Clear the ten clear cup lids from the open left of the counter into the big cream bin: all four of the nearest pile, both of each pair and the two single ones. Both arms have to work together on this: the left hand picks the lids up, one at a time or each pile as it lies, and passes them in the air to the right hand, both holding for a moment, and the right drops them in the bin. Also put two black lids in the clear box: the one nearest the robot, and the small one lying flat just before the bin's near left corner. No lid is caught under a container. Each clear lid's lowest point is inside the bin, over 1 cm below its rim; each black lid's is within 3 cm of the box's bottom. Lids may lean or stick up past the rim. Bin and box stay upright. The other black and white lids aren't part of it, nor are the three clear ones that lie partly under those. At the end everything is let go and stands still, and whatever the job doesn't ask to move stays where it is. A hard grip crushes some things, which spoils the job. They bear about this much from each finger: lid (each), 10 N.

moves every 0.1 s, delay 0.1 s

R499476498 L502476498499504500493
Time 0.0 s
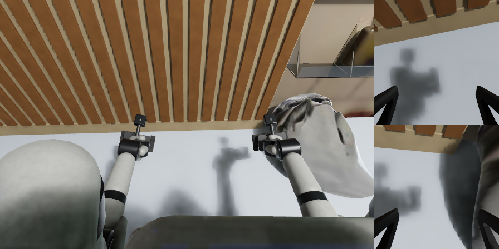C546 R589657381514567573598480499089e577604264 L450660382490568573598521495089e456604265

R499450497 L502456494497507500493
R499434499 L502441495497509501500
R503434498 L501445493496509501500
R503438496 L501445494497509500500
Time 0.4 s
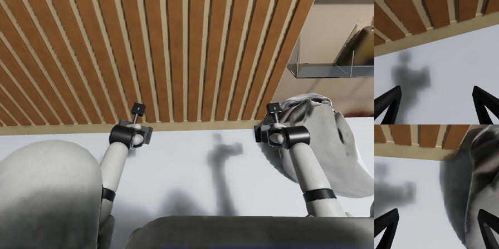C546 R587640379513568572598482500090e579604263 L452642380496570571597521485082e449601264

R501436497e503496508 L501442496497508500500
R502433498e503493513 L499441496497508501500
R501434498 L501439497498509501500
R499434498 L500440496498509501500
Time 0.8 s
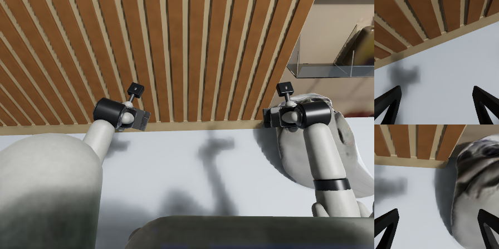C546 R588617377514569571598480499090e581601266 L454619378504573568594521472082e439594267

R498433498 L500440495497508501500
R499433498 L500439496497508501500
R499432498 L500438497498509501500
R504433498505498497500 L500438496498508501500
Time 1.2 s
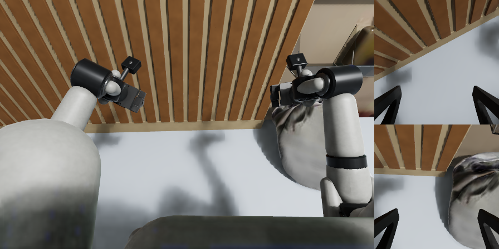C546 R585592376511568573598483501090e584594275 L455596376512575565589520459082e430582272

R506458498502500498500 L499460496498504501500
R503480498498503498500 L498479499e492463495
R501469497500500499500 L500472497498504500500e488454496
R497473496498501500500 L496480495496502500500
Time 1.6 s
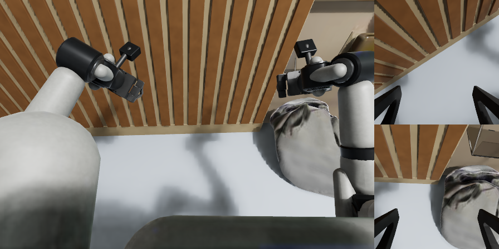C546 R583585374513565575598480500090e585591275 L453589374516575564585521453082e422574272

R501458497502499499500 L496461496497504500500
R502467497501500499500 L498471498498503500500
R500478497497502499500 L496482500
R502468498500501499500 L498471498498502500500e491453497
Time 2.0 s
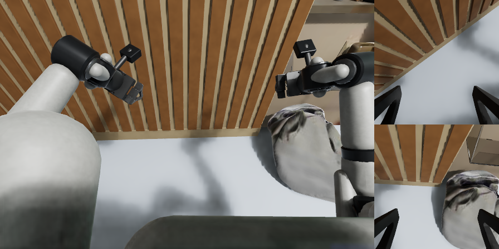C546 R584584377512565575598481501090e587590278 L455588376519577561582521447082e420568275

R499473497499500499500 L497479495496502500500e491455496
R500482497497502499500 L492482500
R501468497501501499500 L495469500499502501500
R498472496498501500500 L497476497497502500500
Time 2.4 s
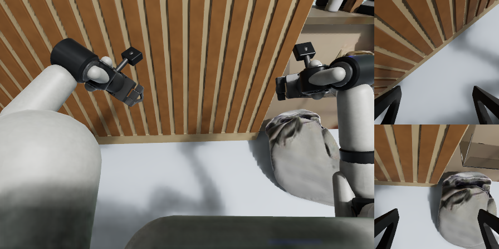C546 R586585375513566574598480500090e588590276 L457590374521578559580520444082e419565272

R500457497502499499500 L498463496497504500500
R500468497500500499500 L499472497498503500500
R500479497497502499500 L497481500e496461496
R501468497500500499500 L499470498498503500500e494451498
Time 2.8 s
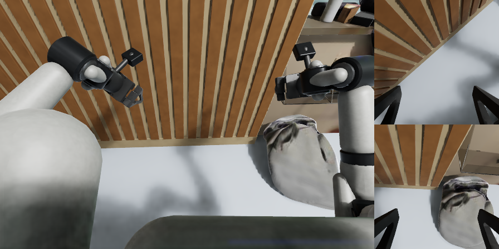C545 R584585374513565575598480501090e586591275 L456590374524579556577520439082e415561272

R499473496498502500500 L496475496497502500500
R501459497502499499500 L496454500499504501500
R501468497500501499500 L497469499
R500478497497503499500 L496481500
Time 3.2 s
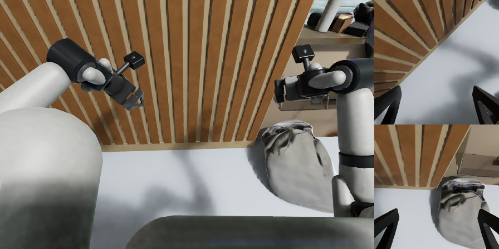C546 R584586373511565575598481502090e587592274 L458591371527581553574518435082e415558269

R502468497500501499500 L498471498498502500500
R498473496499500500500 L498479496497502500500
R500481497497502499500 L495484500
R501468497500500499500 L497469499498502500500
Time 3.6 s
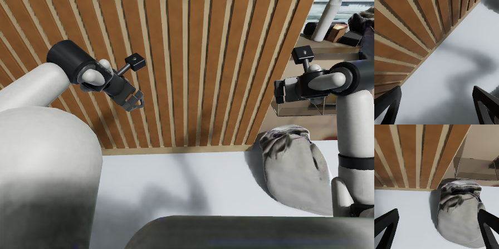C545 R583588377513565575598480501090e586594278 L458594375528581552571519432082e413556274

R498472496498501500500 L498476496497502500500
R501458497502499499500 L498460497497504500500e496450500
R501468497500501499500 L498471498498503500500e497457499
R500479497498502499500 L495479501
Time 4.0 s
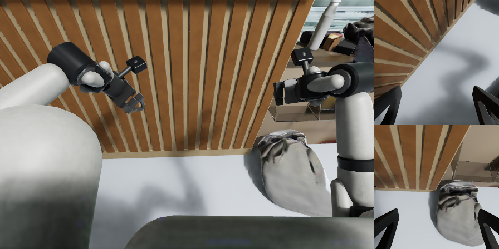C546 R580586374511565575598481502090e584592275 L456593371531582547568516428082e411552271

R502468497500501499500 L497469499499503500500
R498473496497501500500 L497477497497502500500
R501458497502499499500 L498461497497504501500
R501468497500501499500 L498471498498503500500
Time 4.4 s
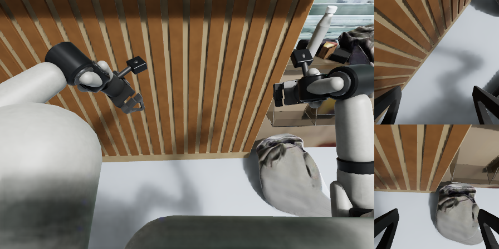C546 R580589374511565575598481502090e584595275 L457596370532583545565515425082e411551270

R500479497497503499500 L496478502
R501469497500501499500 L497469499499502501500
R498473496499500500500 L497476497497501500500
R501480497497502499500 L498485498
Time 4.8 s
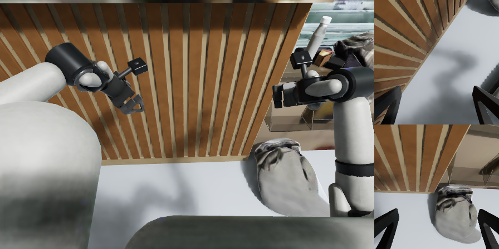C546 R583588372511565575598481501090e586594273 L460594369534584543561515422082e413548270

R501467497500500499500 L499470498498503500500
R499472496498501499500 L499475498498503500500
R501458497502499499500 L499460498498505501500
R501469497500501499500 L497471498498503500500
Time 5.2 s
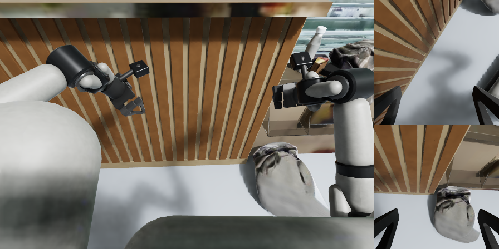C545 R581587371512565575598481500090e583593272 L459595369536585539556514418082e410546271

R500479497497502499500 L496479501
R501469497500501499500 L497469499499502500500
R498473496497501500500 L497475498
R500458497502499499500 L500462497497504501500
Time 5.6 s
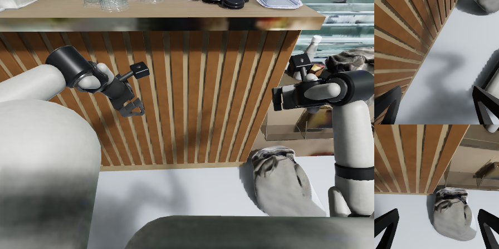C546 R583590369512565575598480501090e586596270 L461597367537585537553514416082e413547269

R500468497500500499500 L499472498498503501500
R500479497497503499500 L497479502
R501469497500501499500 L497469500499502500500
R499473496497501500500 L497475498498502500500
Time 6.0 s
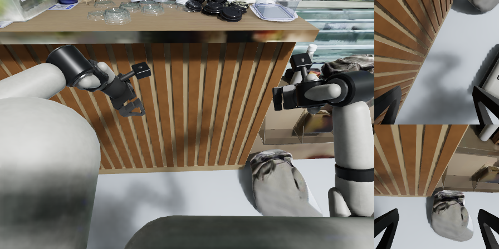C545 R581587372513565575598480501090e584593273 L460595370538586534548513413082e412543273

R501458497502499499500 L500461497497505500500
R501468497500500499500 L498471498497503500500
R500478497497503499500 L496480502
R500468497497494500500 L497470500499502500500
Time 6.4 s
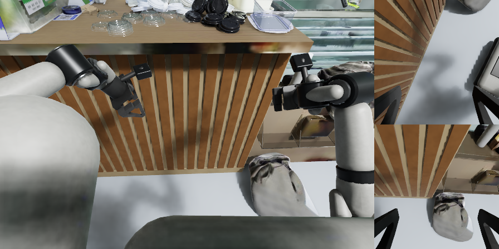C546 R585591370512564576598480501090e590597271 L465599367540587530543511411082e416546271

R498473495494495501500 L500476497498502500500
R507456497496491499500 L501460497498504500500
R501468498494496499500 L500470498498503500500
R506453498496492498500 L499456499498505500500
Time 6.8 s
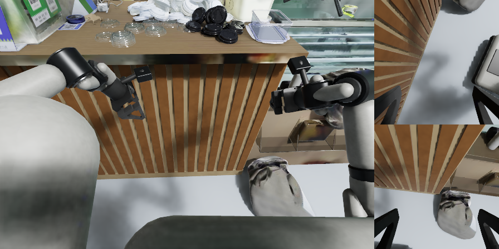C545 R579590369502569572598484512090e590592270 L462598367541587526538509408082e411544273

R500467497495496500500 L498470499498503500500
R504455497494494499500 L499457499499504501500
R501443496493490500500 L499447497497506501500
R503430496493487499500 L501434496497508501500
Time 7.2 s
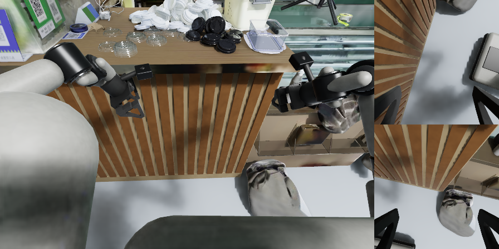C546 R577590364491574566596488527090e600585269 L463598360543588521532507406082e412545268

R505424498494488499500 L499429499499508501500
R503429496494486500500 L499431498498508501500
R502432496494485500500e532398496 L499434498498508501500
R503434497495486500500e522393487 L500436498498508501500
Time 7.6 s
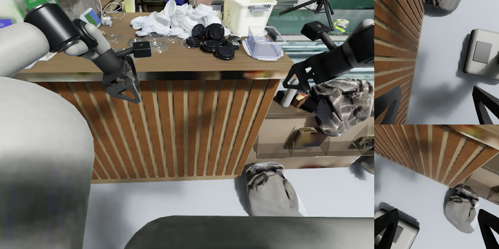C547 R576571364476580554589496546090e612560274 L464581363543589510518503402082e411537275

R507432498496487499500 L501436499498508500500
R507428498497487499500 L503435499498508500500
R504452500499492499500 L502459501500504500500e506479505
R502475502503498499500e497478494 L502482502e503486500
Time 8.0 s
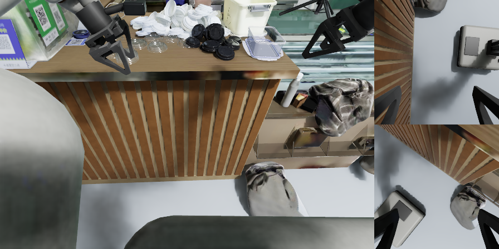C547 R576549362465584541578502562090e616526270 L464558362542590503507500400082e413529277

R501496501 L500498501
R502505500 L496501502
R503500501 L497500502
R503499502 L497500502
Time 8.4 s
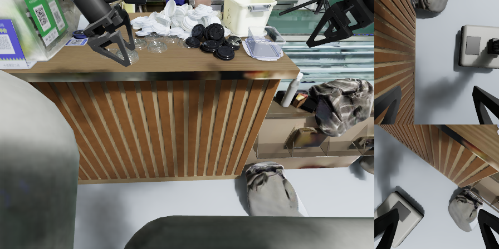C547 R576545362464584542577501563090e615522269 L465555362542591503505501400082e414526277

R502500501 L498500501
L499500501
hold
hold
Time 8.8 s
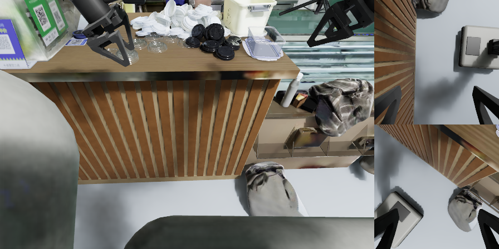C547 R576545363465583542577501563090e615522269 L464555362543590504506501400082e414526277

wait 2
B505500500
B510501501
B515501502
B518501502
B519501502
B519502502
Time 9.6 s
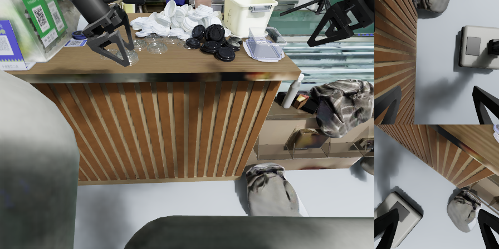C545 R575540361465583542577501564090e614517267 L463550360543590504507501400082e413521274

B519502503
B519502503
B519502503
B520502502
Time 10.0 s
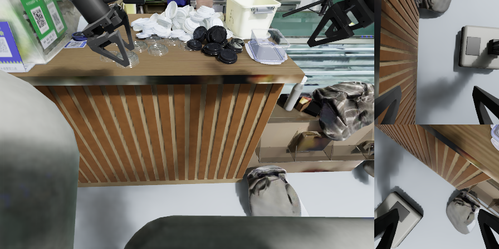C546 R580544366465583542577501563090e619521273 L468555366543590504506501400082e418526280

B520502502
B520502502
B520502502
B519502503
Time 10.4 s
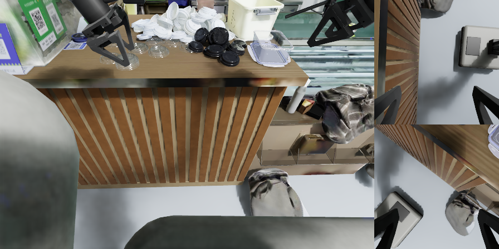C546 R575543361464583542577501564090e615520268 L463553359543590504508501400082e413524273

B519502503
B519502503
B519502502
B519502502
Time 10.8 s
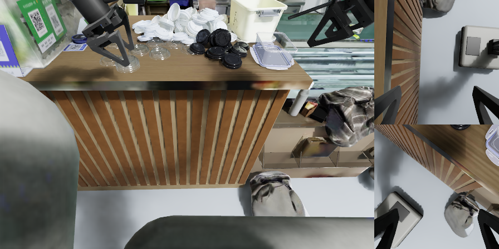C546 R574542365465583542577501563090e613519271 L462552364543590504507501400082e412523278

B520502502
B520502502
B520502503
B520501503
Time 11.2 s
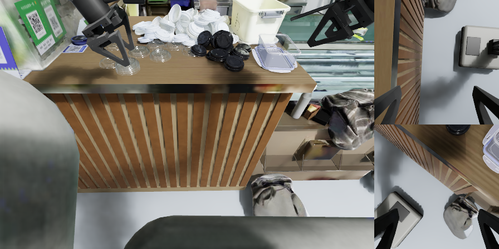C545 R578542361464583542577501564090e619518268 L466552359543590504508501400082e417523273

B519501503
B519501502
B519502502
B519502502
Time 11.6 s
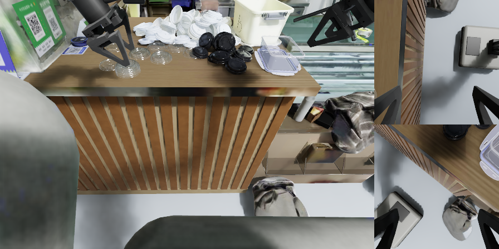C546 R574542362464583542577501564090e614519269 L462552360543590504508501400082e413523274

B520502503
B520502503
B520502503
B520502502
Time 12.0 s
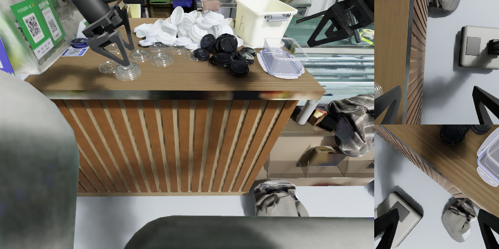C546 R579543362464583542577501564090e619520269 L467553360543590504508501400082e417524274

B519502502
B519502502
B519502503
B519502503
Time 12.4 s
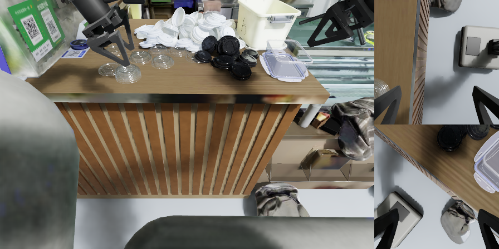C546 R580543360464583542577501564090e620520266 L468553357543590504508501400082e419524272

B520502502
B520502502
B520502502
B520502503
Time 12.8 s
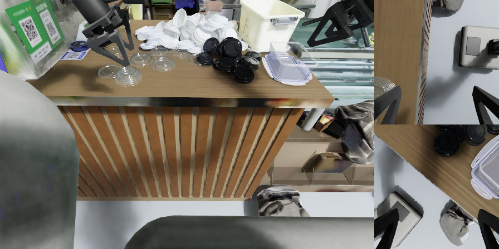C546 R576542362464583542577501564090e616518269 L464552360543590504508501400082e415523274

B519502503
B519502503
B519502503
B519502502
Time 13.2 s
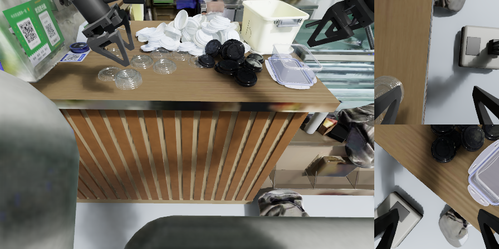C546 R581545365465583542577501563090e620521271 L469555364543590504507501400082e419526278

B520502502
B520501502
B520501502
B520501503
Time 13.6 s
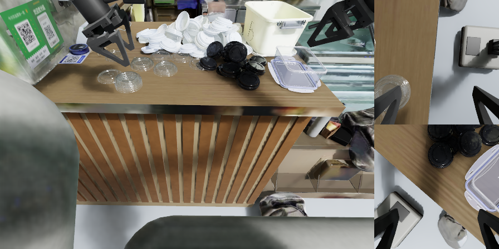C545 R577541364465583542577501564090e616517271 L465551363543590504507501400082e415522278

B519502503
B519502503
B519502502
B519502502
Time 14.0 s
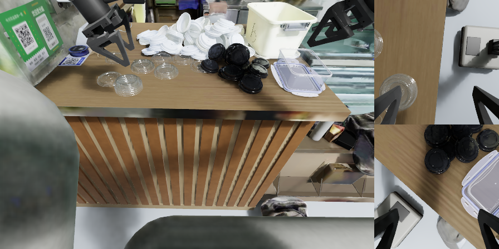C545 R579541366465583542577501563089e618517272 L467551365543590504507501400082e417522280

B520502503
B520502503
B520502503
B519502502
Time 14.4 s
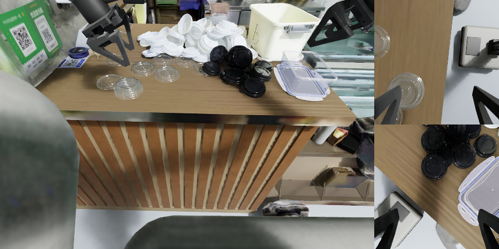C545 R578542363464583542577501564089e617519269 L465552361543590504507501400082e416523276

B519502502
B519502502
B519502503
B520502503
